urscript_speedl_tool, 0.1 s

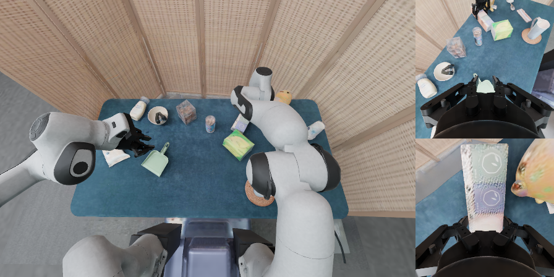R 232 842 520, -1 100 -2, 85 0 -53, 85. L -250 607 237, 42 88 22, 46 0 -89, 35. Camera 869, -1 92 39, 100 1 0

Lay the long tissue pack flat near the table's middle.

speedl(in_tool([0.000, 0.000, 0.000, 0.00, 0.00, 0.00]), a=5) # right
rq_move(12) # right
speedl(in_tool([0.000, 0.000, 0.000, 0.00, 0.00, 0.00]), a=5) # left
rq_move(149) # left
